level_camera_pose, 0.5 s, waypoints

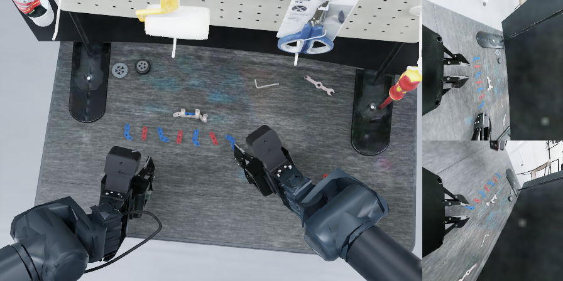R 71 1203 286, -42 68 60, 81 -2 58, 25. L -136 1160 242, 17 71 68, 97 0 -24, 26. Camera 1245, 0 97 24, 100 0 0
R518801322458568560581498558025 L466790310517571568597500476026

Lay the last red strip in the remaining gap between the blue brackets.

R560799308441576526540500592026
